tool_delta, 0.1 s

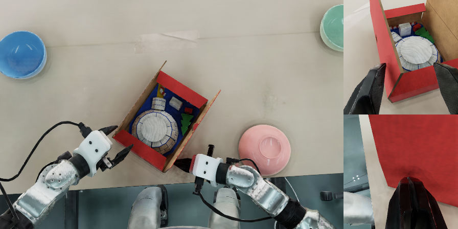R 14 774 52, -89 39 23, 25 1 97, 0. L -112 703 105, 66 48 58, 66 0 -75, 53. Camera 826, 0 98 22, 100 0 0

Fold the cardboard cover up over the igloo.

R500500500 L499512505502499499501
